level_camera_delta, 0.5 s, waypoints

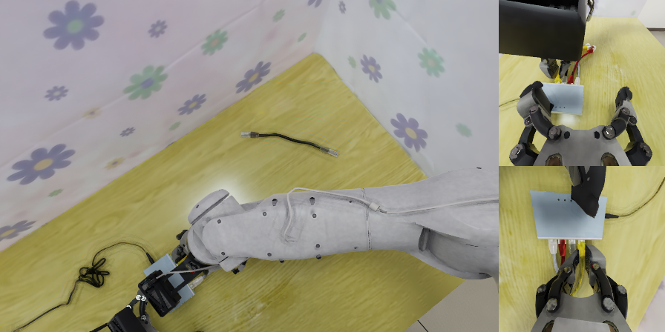R -131 737 7, -39 91 -17, -64 -13 76, 10. L -132 709 -75, 73 24 64, 66 -1 -75, 120. Camera 758, -1 96 26, 100 1 0

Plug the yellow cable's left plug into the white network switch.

R499499499500500501515 L503517490495502502500
